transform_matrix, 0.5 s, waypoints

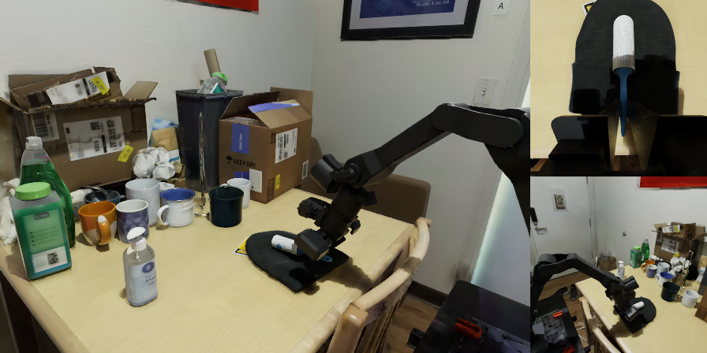R 449 -99 48, 37 0 -93, 1 -100 0, 7. Camera 113 486 454, 62 -72 -32, -75 -66 4
matrix: 0.928 0.006 0.372 0.449 0.005 -1.000 0.004 -0.099 0.372 -0.002 -0.928 0.048; gripper: 0.007

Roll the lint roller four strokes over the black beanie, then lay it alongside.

matrix: 0.945 -0.001 0.328 0.447 -0.003 -1.000 0.007 -0.044 0.328 -0.008 -0.945 0.046; gripper: 0.001
